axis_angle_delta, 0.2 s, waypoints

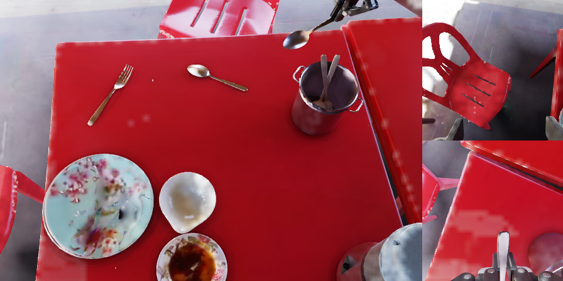R 527 -533 185, 3 13 -99, -99 -15 -5, 12. L 373 439 430, 47 -1 -88, 0 -100 1, 88. Camera 1 -5 875, 42 -19 -89, -35 -93 4

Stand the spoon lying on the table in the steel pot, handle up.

right position: -6.5 -1.7 8.7; rotation: -0.76 -0.08 0.64 15.6; gripper: 0.0
left gripper: 8.8
